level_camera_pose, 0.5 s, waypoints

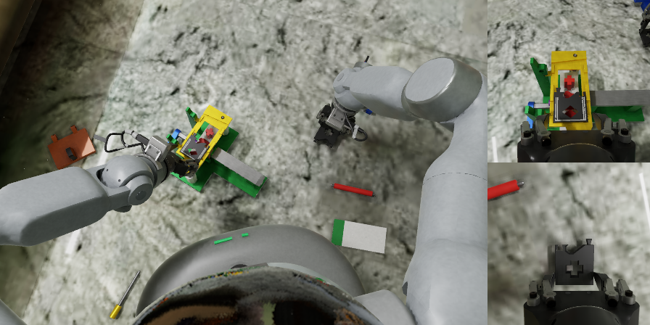R 257 1227 407, 0 100 0, -87 0 49, 59. L -145 1080 292, 26 87 42, 85 0 -53, 66. Camera 1261, 0 97 24, 100 0 0
R564807352500600500413500549059 L464770323526587542585500447066

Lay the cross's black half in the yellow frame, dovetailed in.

R564802351500600500413500549019 L464770323526587542584500447065
